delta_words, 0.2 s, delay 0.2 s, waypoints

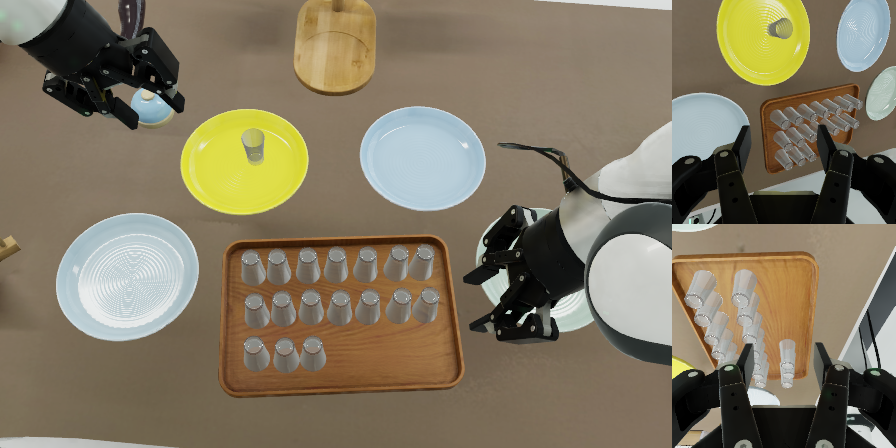R 167 676 283, -42 91 -1, 2 0 -100, 51. L -188 615 483, 45 89 1, 89 -46 1, 62. Camera 850, 2 87 49, 100 -2 0

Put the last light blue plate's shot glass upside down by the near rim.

R left 2 up 5 near 2 ccw 1 tipleft 1 open 1 L up 1 near 1 tipaway 0 open 1
